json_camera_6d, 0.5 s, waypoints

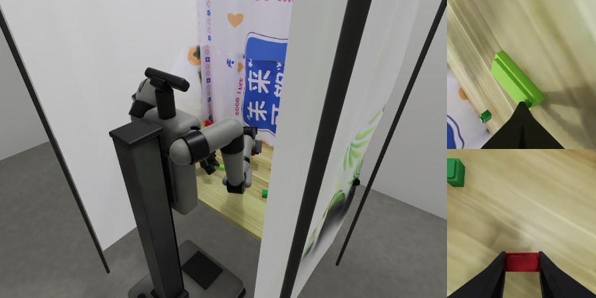R 158 16 1479, 11 36 93, 99 8 -15, 30. L -30 81 1449, 65 42 63, -72 61 33, 0. Camera 912, 0 -83 -56
{"right": {"position": [0.158, 0.016, 1.479], "rotation": [0.127, -0.929, 0.349, 0.986, 0.078, -0.151], "gripper": 0.030}, "left": {"position": [-0.030, 0.081, 1.449], "rotation": [0.252, 0.668, -0.700, -0.718, 0.614, 0.327], "gripper": 0.000}}

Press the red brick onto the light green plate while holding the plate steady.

{"right": {"position": [0.130, 0.014, 1.458], "rotation": [-0.157, -0.886, 0.436, 0.985, -0.111, 0.129], "gripper": 0.025}, "left": {"position": [-0.031, 0.089, 1.452], "rotation": [0.247, 0.669, -0.701, -0.710, 0.617, 0.339], "gripper": 0.000}}
